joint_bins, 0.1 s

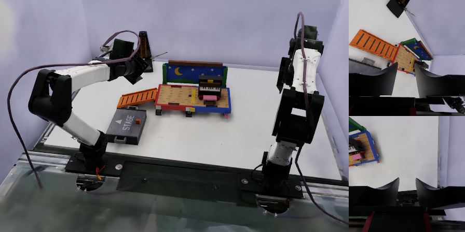R joints -12 64 72 -62 -4 -2, 249 -348 232, 60 -6 -80, -15 -99 -3, 49. L joints -19 60 44 -11 -13 -61, 335 196 208, 89 -7 -45, 31 -62 72, 50. Camera -714 -79 863, 77 11 -63, 14 -99 0

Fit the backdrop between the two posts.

129 128 128 128 129 128 141 139 123 130 116 137 139 140
